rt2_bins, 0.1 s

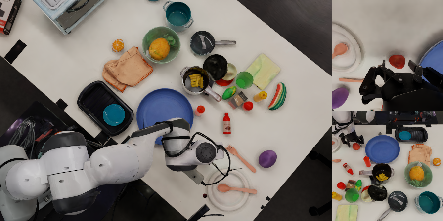R 494 -405 28, 0 0 -100, 0 100 0, 82. Camera 415 -299 1410, 9 8 -99, 66 -75 0

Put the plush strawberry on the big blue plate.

0 128 128 128 128 128 128 28
